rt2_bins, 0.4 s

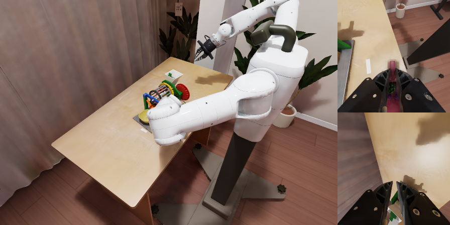R 469 -320 221, 55 35 -76, -83 9 -56, 10. L 294 80 30, -11 -46 -88, -97 25 -1, 12. Camera -54 745 856, 41 -59 -69, -82 -57 0

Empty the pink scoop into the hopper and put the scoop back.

0 128 128 128 128 128 128 228 136 118 166 129 128 134 255
